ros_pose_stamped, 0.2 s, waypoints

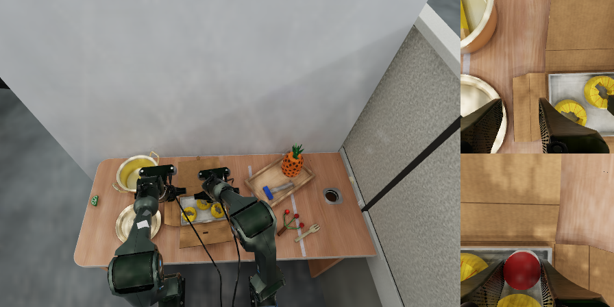R 331 -1 28, 27 -1 -96, 12 -99 4, 31. L 294 184 124, 32 3 -95, 10 -100 0, 34. Camera -122 -37 1001, 56 -2 -83, -3 -100 0
right_pose: {position: {x: 0.3313, y: -0.0010, z: 0.0275}, orientation: {x: 0.989, y: 0.062, z: 0.133, w: 0.012}}
right_gripper: {position: 0.0311}
left_pose: {position: {x: 0.2943, y: 0.1838, z: 0.1243}, orientation: {x: -0.985, y: -0.048, z: -0.163, w: 0.008}}
left_gripper: {position: 0.0343}

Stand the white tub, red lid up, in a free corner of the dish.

right_pose: {position: {x: 0.3304, y: -0.0011, z: 0.0249}, orientation: {x: 0.989, y: 0.063, z: 0.133, w: 0.008}}
right_gripper: {position: 0.0211}
left_pose: {position: {x: 0.2944, y: 0.1830, z: 0.1243}, orientation: {x: -0.985, y: -0.047, z: -0.165, w: 0.009}}
left_gripper: {position: 0.0341}
